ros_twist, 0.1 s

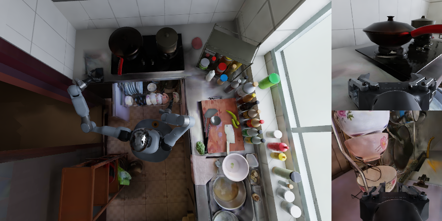R 486 -175 -213, 83 -12 -54, 54 1 84, 27. L 545 569 71, 84 -47 -29, -48 -88 2, 102. Camera 62 -198 1366, 18 5 -98, 20 -98 -1

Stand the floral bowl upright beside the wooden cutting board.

right_twist: {linear: {x: 0.140, y: 0.029, z: -0.042}, angular: {x: -0.03, y: -0.35, z: -0.17}}
right_gripper: {position: 0.029}
left_twist: {linear: {x: 0.000, y: 0.000, z: 0.000}, angular: {x: 0.00, y: 0.00, z: 0.00}}
left_gripper: {position: 0.102}
